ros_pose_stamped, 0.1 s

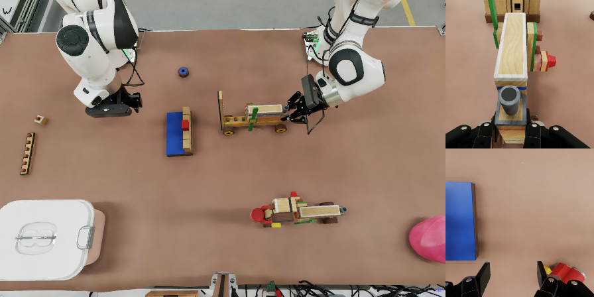R 402 -336 195, -6 -7 -100, 11 -99 6, 63. L 375 258 97, 3 -71 -71, -100 -4 0, 32. Camera 830 28 933, -35 -2 -94, 0 100 -2
right_pose: {position: {x: 0.4017, y: -0.3359, z: 0.1950}, orientation: {x: 0.998, y: 0.052, z: -0.033, w: 0.031}}
right_gripper: {position: 0.0634}
left_pose: {position: {x: 0.3749, y: 0.2580, z: 0.0971}, orientation: {x: 0.666, y: -0.640, z: 0.279, w: 0.264}}
left_gripper: {position: 0.0322}

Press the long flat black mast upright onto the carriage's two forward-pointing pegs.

right_pose: {position: {x: 0.3774, y: -0.3613, z: 0.2048}, orientation: {x: 0.998, y: -0.035, z: -0.023, w: 0.050}}
right_gripper: {position: 0.0638}
left_pose: {position: {x: 0.3879, y: 0.2392, z: 0.0932}, orientation: {x: 0.676, y: -0.629, z: 0.285, w: 0.257}}
left_gripper: {position: 0.0000}
